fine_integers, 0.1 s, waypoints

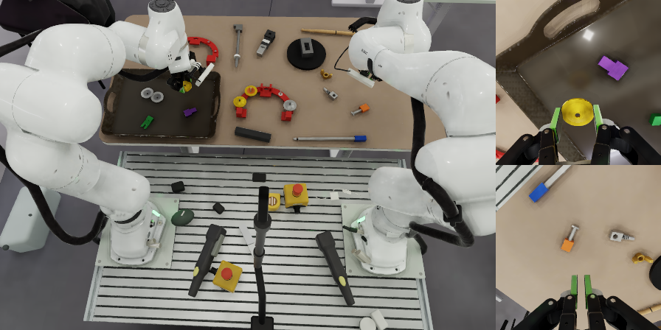R 412 -342 150, 7 -5 -100, 55 83 0, 12. L 431 267 71, 1 0 -100, -92 39 -1, 45. Camera -313 9 1073, 41 2 -91, 4 -100 -1
41193,-34202,15008,8827,29317,-378,1229,43065,26730,7144,-17351,26075,-22,4494

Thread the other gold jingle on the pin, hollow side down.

41178,-34224,15030,8809,29274,-367,1228,43723,19559,9147,-17039,26315,10,492
